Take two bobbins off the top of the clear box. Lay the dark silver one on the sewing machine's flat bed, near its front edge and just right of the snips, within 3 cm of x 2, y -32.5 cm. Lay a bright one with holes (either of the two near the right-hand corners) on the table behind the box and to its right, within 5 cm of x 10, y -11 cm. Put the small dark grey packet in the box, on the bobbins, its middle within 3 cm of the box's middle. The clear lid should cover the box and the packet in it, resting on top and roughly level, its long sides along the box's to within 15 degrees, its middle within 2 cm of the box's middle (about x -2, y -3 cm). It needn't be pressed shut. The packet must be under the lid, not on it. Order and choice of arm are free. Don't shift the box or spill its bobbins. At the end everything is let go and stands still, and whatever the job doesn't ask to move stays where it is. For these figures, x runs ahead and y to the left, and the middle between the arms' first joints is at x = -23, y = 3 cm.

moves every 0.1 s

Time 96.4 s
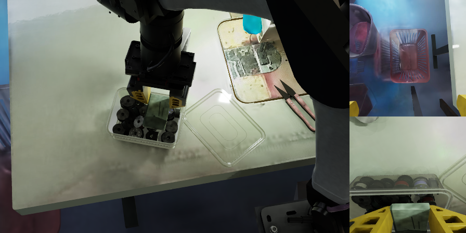C565 R489671334497598479598499482034 L378607327492590543598500517094

R501512503500499499514
R501511503500499499510
R501510503499499499505
R501510503
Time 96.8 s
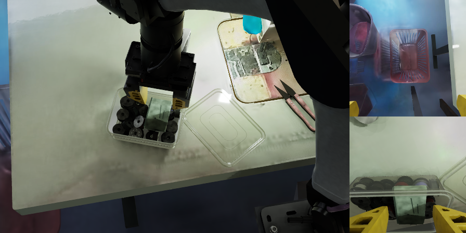C565 R489671334497598479598499482044 L378607327492590543598500517094

R500505504
R499499504
R500487502500498499500
R502477501501497500500
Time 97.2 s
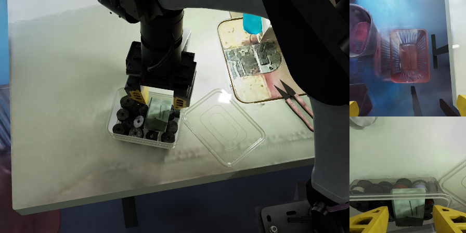C565 R490671334498598478598498483044 L378607327492590543598500517094

R513479496504488499510
R523483492506478499510
R533488488509470499517
R539495486510465498512
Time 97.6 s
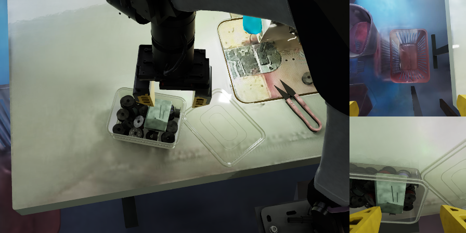C565 R497668331502598481600498501061 L378607327492590543598500517094

R540499487511462498517
R537500490513460499512
R534500492514459501518
R532500493514459501512
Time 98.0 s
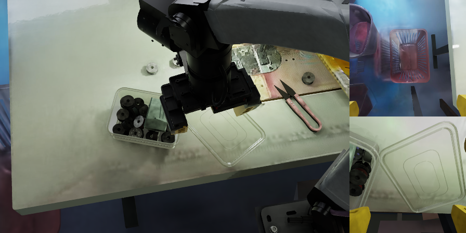C565 R511669325509599491593495536084 L378607327492590543598500517094

R526499496513463501513
R521499498511467500508
R510499502508477500500
R503499504506486500500
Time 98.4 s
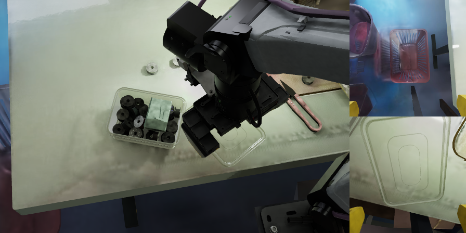C565 R519669323509600501580492559094 L378607327492590543598500517094

R498498505505492500500
R497498504504495501500
R498498503503496501500
R498498503503497501500
